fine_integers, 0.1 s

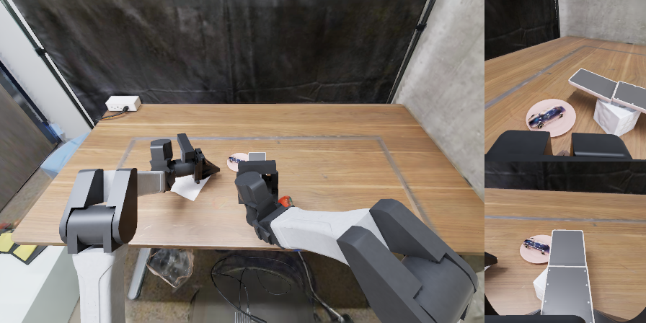R 453 -11 66, 92 -2 -38, 0 -100 4, 59. L 552 126 43, 43 -88 -20, -89 -45 1, 0. Camera 37 18 637, 68 2 -73, 2 -100 -2
45325,-1088,6614,25828,368,17260,5863,55244,12641,4326,17217,-10529,13954,0

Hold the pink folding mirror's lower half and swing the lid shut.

45742,-372,7231,26319,2875,18871,4941,56491,8147,3042,17340,-10349,13861,0
